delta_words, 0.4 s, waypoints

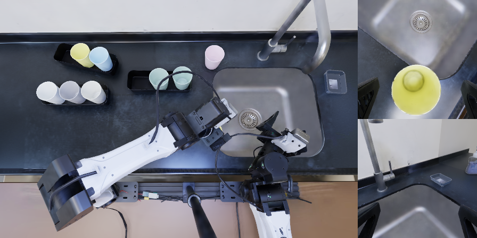R 341 590 128, 61 10 79, 79 4 -61, 94. L 120 632 129, 51 84 20, 55 -14 -82, 93. Camera 763, -1 97 24, 100 1 0

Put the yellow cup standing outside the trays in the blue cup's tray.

R right 2 up 7 near 1 tipaway 1 cw 1 L right 3 down 4 away 10 tipaway 2 ccw 3 tipright 1 open 1
